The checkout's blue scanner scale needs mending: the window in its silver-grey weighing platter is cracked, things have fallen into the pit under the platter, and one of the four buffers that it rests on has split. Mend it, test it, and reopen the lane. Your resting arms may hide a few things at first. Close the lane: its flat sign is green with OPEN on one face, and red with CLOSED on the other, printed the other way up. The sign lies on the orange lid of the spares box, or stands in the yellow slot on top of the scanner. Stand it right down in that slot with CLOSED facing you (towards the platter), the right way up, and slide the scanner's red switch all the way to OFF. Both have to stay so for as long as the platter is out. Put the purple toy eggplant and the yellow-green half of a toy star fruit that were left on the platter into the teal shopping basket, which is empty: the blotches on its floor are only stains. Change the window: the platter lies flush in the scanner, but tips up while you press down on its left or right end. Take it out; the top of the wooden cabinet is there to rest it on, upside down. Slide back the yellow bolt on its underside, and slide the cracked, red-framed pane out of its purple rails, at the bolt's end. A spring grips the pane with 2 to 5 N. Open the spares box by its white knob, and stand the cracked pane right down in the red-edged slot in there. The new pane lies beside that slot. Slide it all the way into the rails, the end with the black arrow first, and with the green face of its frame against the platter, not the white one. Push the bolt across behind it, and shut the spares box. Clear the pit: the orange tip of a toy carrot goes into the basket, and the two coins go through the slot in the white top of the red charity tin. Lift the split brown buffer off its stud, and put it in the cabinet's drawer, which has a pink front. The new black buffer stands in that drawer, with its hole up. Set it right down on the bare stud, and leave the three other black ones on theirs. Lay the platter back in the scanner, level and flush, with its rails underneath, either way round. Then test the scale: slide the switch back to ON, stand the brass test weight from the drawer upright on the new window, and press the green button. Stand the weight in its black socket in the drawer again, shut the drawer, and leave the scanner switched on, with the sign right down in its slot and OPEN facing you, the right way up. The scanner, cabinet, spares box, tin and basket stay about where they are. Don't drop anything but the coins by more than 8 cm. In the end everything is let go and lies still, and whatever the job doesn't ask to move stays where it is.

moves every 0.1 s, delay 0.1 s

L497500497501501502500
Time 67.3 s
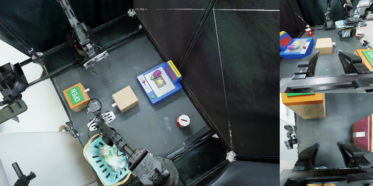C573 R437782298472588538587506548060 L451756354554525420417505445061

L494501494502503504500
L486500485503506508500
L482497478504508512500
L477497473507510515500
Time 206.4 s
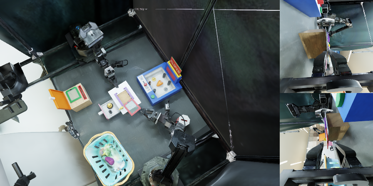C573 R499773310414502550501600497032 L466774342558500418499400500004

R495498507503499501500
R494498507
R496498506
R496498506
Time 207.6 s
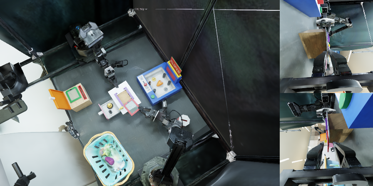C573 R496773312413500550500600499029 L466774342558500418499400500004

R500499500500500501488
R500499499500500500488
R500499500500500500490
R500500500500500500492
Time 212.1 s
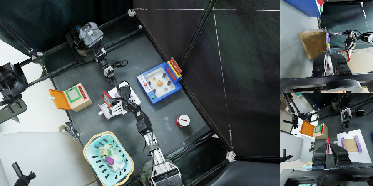C573 R455742316433554550574541554005 L466774342558500418499400500004

R462489517515503496500
R461489518515505497500
R459491517515505498500
R458491517515506499500
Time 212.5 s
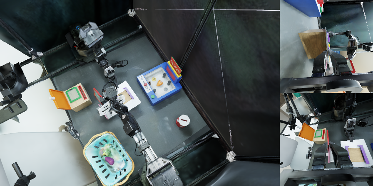C573 R441741320437549560577528557005 L466774342558500418499400500004

R459493518515506499500
R472493514511505500500
R473497514510505501500
R470500516511506501500
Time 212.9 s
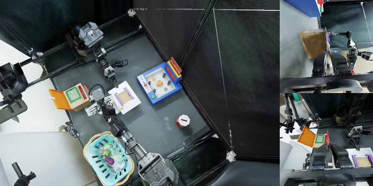C573 R430742323441543569580519556005 L466774342558500418499400500004

R464504516513507500500
R471499510511504501500
R477503508510504500500
R484505511510504500500
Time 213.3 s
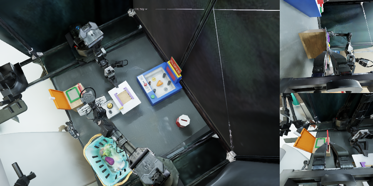C573 R420747325445536576583512554005 L466774342558500418499400500004

R486507511510505500500
R485504508509504500500
R487500506508503501500
R489498505507502501500
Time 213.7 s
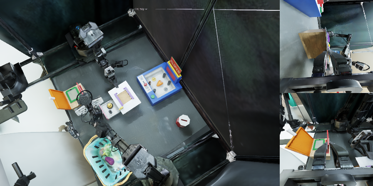C573 R416753327449531580585505552005 L466774342558500418499400500004

R493497506506502501500
R495496506505502501500
R495496505505502502500
R495496505505502502500
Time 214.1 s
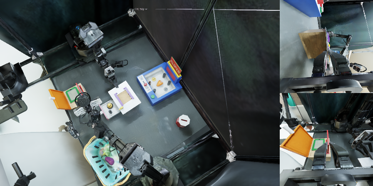C573 R415756328451529582586502551005 L466774342558500418499400500004

R494497504505502501500
R495493504504501502500
R496490504504501502500
R497489504503501502500
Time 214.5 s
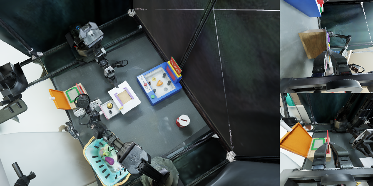C573 R414758328452528583587500550005 L466774342558500418499400500004

R497489503503501502500
R497488503503501503500
R497489504503501503500
R497490503
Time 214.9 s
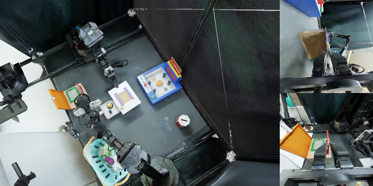C573 R414756329452526584587500549005 L466774342558500418499400500004

R498495501
R500498501
R500499500
hold
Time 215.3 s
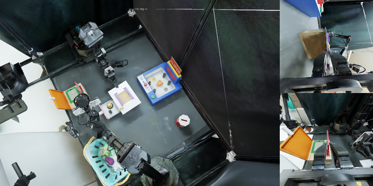C573 R413755329452524584587501549005 L466774342558500418499400500004

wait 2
R500500500
R500503499
R500505499
R500507499
R501510499
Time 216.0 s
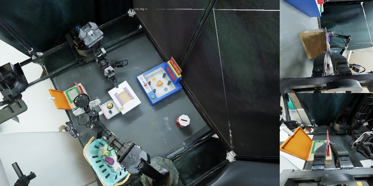C573 R413755329452524584587501549005 L466774342558500418499400500004

R502511499
R502510499499499499500
R502509499
R503509498
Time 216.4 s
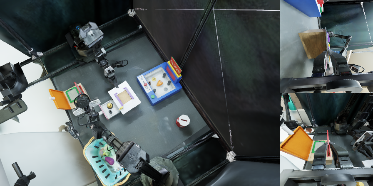C573 R412756329451523584587502550005 L466774342558500418499400500004

R504509499
R504509499
R504507499
R504507499
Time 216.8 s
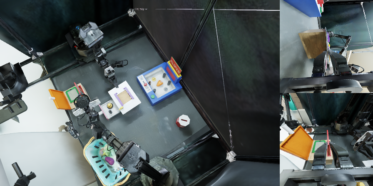C573 R412757329451523584586502550005 L466774342558500418499400500004

R503506500
R503503501
R502502501
R501502500
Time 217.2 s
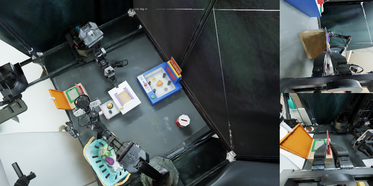C573 R413758328451524584586501550005 L466774342558500418499400500004

R502501501
R502501501
hold
hold
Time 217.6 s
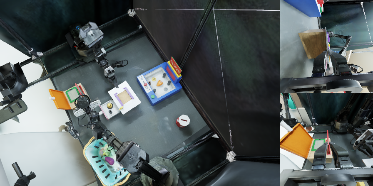C573 R413758329451525584587501550005 L466774342558500418499400500004

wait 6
R500500501
R501499502
hold
hold
hold
hold
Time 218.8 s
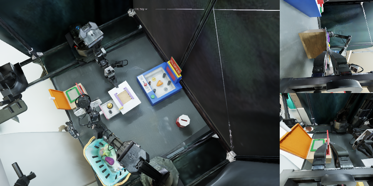C573 R413758329451524584587501550005 L466774342558500418499400500004

hold
R499502500501500499500
R499503500
R499505500
R498505499
R498506497
R500505497
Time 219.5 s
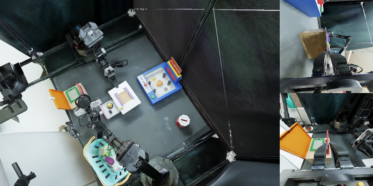C573 R413760329452524584587500550005 L466774342558500418499400500004

R501505495
R501505494
R500505496498500498500
R499505498496500497500
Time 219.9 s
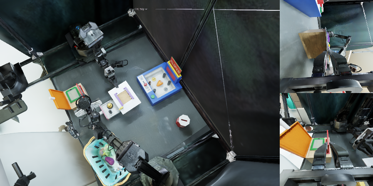C573 R414761328452525584587500550005 L466774342558500418499400500004

R497503501495500497500
R496500504494500497500
R496500504495500498500
R496501504496500499500
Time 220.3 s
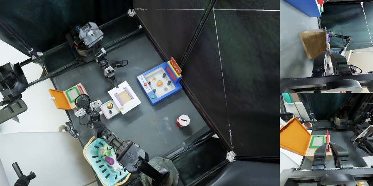C573 R413763329453533582587499550005 L466774342558500418499400500004

R497504502
R497504502
R497504502
R498504502
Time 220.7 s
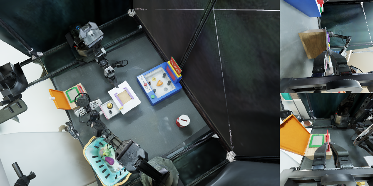C573 R413766329453535581587500550005 L466774342558500418499400500004

R498505502
R498503502
R498503502
R498505501
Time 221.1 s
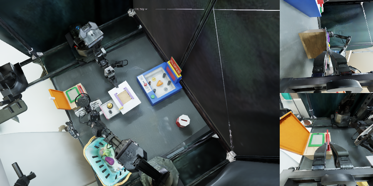C573 R413768329453535581587500550005 L466774342558500418499400500004

R499504502
R499505501
R499506501
R499505500
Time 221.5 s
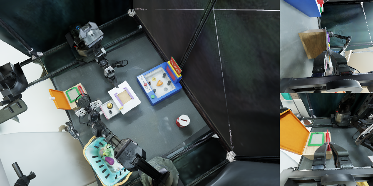C573 R413770329453534581587500550005 L466774342558500418499400500004

R500506501
R499507500
R499507500
R500506500
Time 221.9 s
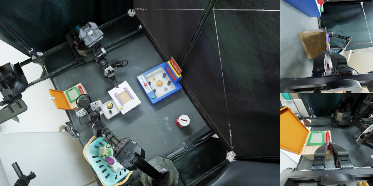C573 R413772330453534581587500550005 L466774342558500418499400500004

R500505500
R500503500
R500504500
R500502500
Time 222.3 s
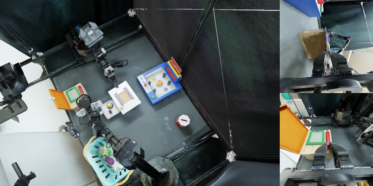C573 R413773330453534581587500550005 L466774342558500418499400500004

hold
R500501500500500500514
R500501500500500500514
R500501500500500500510
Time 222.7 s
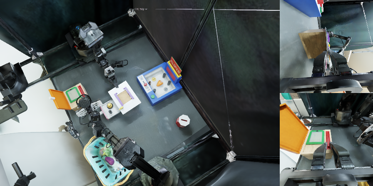C573 R413773330453534581587500550012 L466774342558500418499400500004

hold
hold
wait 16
L500501500500500500523
L500501500500500500523
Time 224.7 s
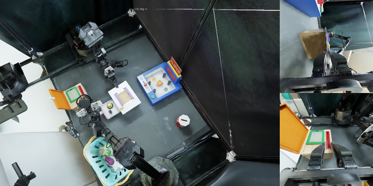C573 R413773330453534581587500550017 L466774342558500418499400500009

L500501500500500500516
hold
hold
hold
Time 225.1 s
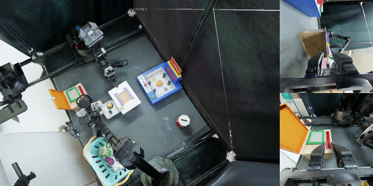C573 R413773330453534581587500550017 L466774342558499418499400500025

hold
R501495499 L498501502
R502491497 L496501505
R507480496501499498500 L493500510503500502500
R511470495501497497500 L490500515506500504500
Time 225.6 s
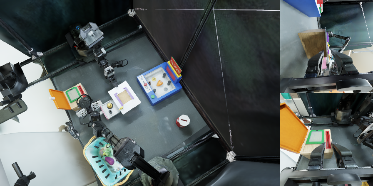C573 R413773329453535581587500550017 L466774343557499418499400500025

R521465500502494493500 L490498517510500506500
R531467505502491488500 L489496517513500508500
R539475511501490485500 L491497515511500507500
R542481511501490484500 L492499512509500506500
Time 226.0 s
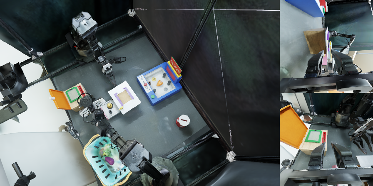C573 R422765330451542576580487558017 L462773348557514419507401487025

R530485508501493489500 L495501508505499504500
R529488506501493489500 L497501505503500503500
R531489506501491488500 L498501502
R529489507501492489500 L499501502
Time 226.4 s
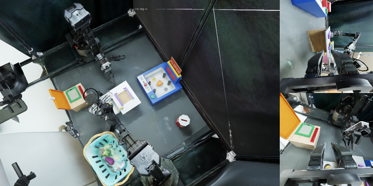C573 R434764332451550571571475566017 L461773349556520420510402483025

R534490510501492489500 L499501502
R536491509501491488500 L500500502
R531490507501492490500 L499500502
R532490508500491492500
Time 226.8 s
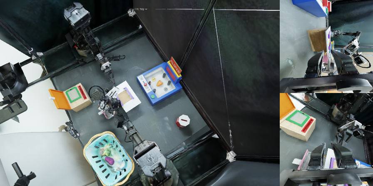C573 R445764335453557567559464572017 L461773349556520420510402482025

R535491510500491492500
R530490509500492493500
R531488511501492492530
R532487511501489490530
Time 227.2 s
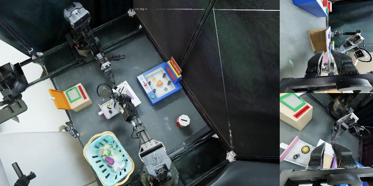C573 R459765338454565560545459579028 L461773350556521420511402482025

R527487510502490492518
R530488511502490491500
R532489512502488489500
R523489510502491492500
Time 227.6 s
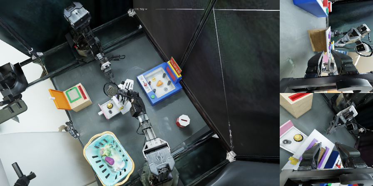C573 R469764340455571555530454584046 L461773350556521420511402482025

R527492511501491491500
R530496511500488488500
R523497510499491491500
R528500511498491490500
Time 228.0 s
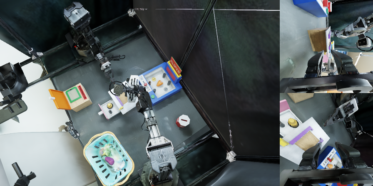C573 R481763343459577548511452587046 L461773350556521420511402482025

R530501511498488488500
R523501508499490492500
R527500510498491491500
R530501511497488489500
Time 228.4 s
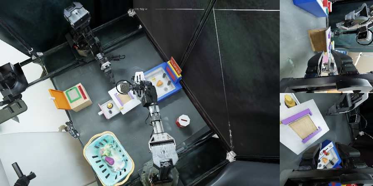C573 R491764345464583542494453588046 L461773350556521420511402482025

R522500509498491492500
R527501510497491491500
R530502510497488489500
R522501508497490492500
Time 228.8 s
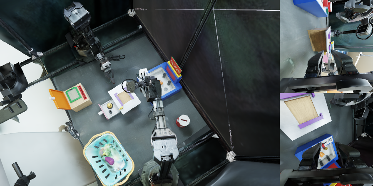C573 R501765348471590534476459588046 L461773350556521420511402482025

R526502509496491492500
R530504510495488489500
R522502508496491492500
R527504509496491492500
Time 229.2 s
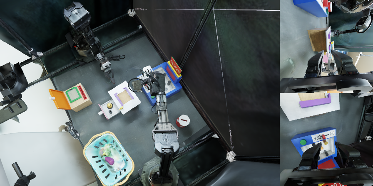C573 R512767350479594525462468587046 L461773350556521420511402482025

R530505510494488490500
R522504507495491493500
R523505507495491493500
R522507508495490492500
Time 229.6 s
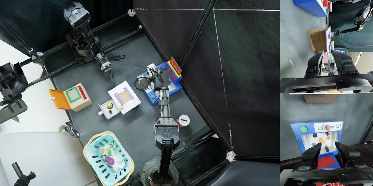C573 R521770353486598517450478584046 L461773350556521420511402482025

R521508507494490492500
R518508505494492494500
R513508504495493495500
R511506504496494496500
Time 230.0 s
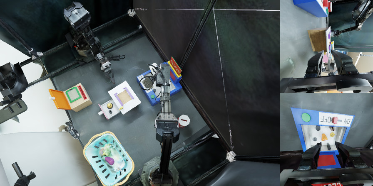C573 R528774354494599508440490579046 L461773350556521420511402482025

R508505503496495497500
R506503502497495497500
R505502502498496498500
R504501502498496499500
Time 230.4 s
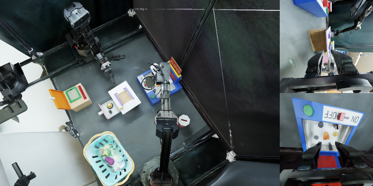C573 R530777355498600503436496577046 L461773350556521420511402482025

R504502502498496499500
R505502502498496498500
R503500502499497499500
R500498501
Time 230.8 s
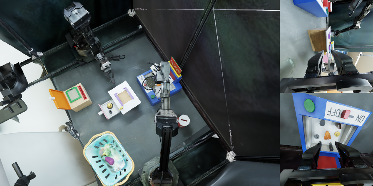C573 R532779355500600501433499575046 L461773350556521420511402482025

R500496501
R499496501
R499496501
R499497501
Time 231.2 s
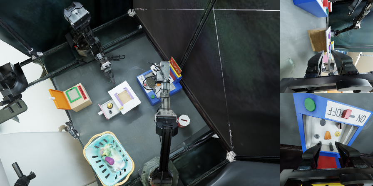C573 R532778355500600501433500574046 L461773350556521420511402482025

R500498501
hold
hold
hold
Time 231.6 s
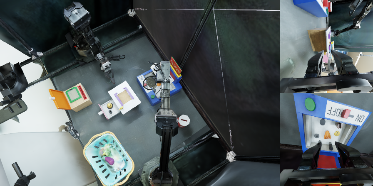C573 R532778356500600501432499574046 L461773350556521420511402482025

hold
R500504499
R500510499
R500518499
R500521498
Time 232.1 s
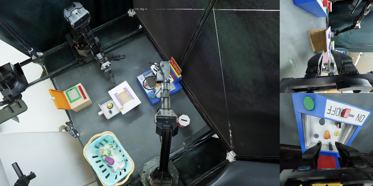C573 R532780356500600502432498574046 L461773350556521420511402482025

R500522497
R500519497
R500516497
R500515497
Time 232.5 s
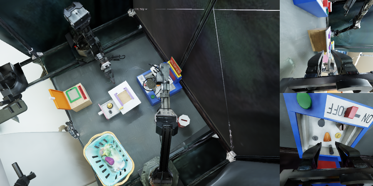C573 R532785356499600502432498574046 L461773350556521420511402482025

R500513497
R499512497
R499512497
R500512497
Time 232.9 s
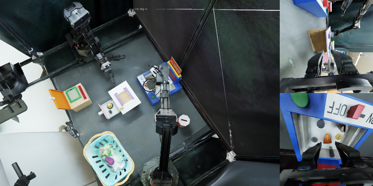C573 R532788356499600502432498574046 L461773350556521420511402482025

R500510497
R499507497
R499505496
R500504497
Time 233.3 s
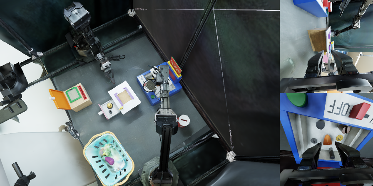C573 R532790356499600502432498574046 L461773350556521420511402482025

R499504497
R499502498499500500494
R500502498499500499494
R500500499499500500488
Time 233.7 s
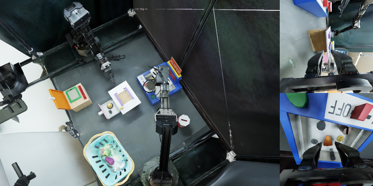C573 R532791356499600501432499574041 L461773350556521420511402482025

R499501499499500500488
R499500500500500500488
R499499501500500500488
R499500501500500500494
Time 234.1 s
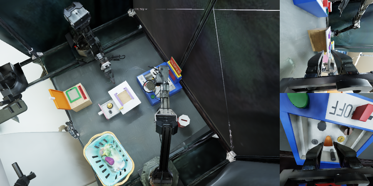C573 R532791355500600500432500574033 L461773350556521420511402482025

R499499501501500500494
R499499501501500500494
R499500501500500500504
hold
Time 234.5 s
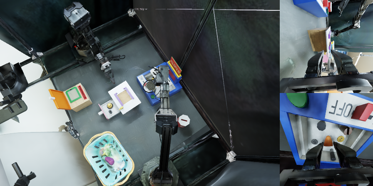C573 R532791355500600500432499574033 L461773350556521420511402482025

hold
hold
hold
R500497500 L500495499500499501500
R500494501 L500490499
